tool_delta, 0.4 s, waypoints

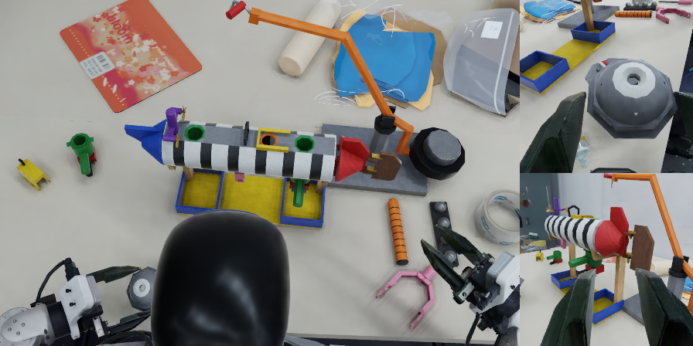R 236 703 301, -68 -21 70, 72 -1 70, 27. L -177 805 261, 88 23 42, 41 9 -91, 64. Camera 893, 0 87 50, 100 0 0

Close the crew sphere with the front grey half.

R500500500500500500501 L512492538487492501494
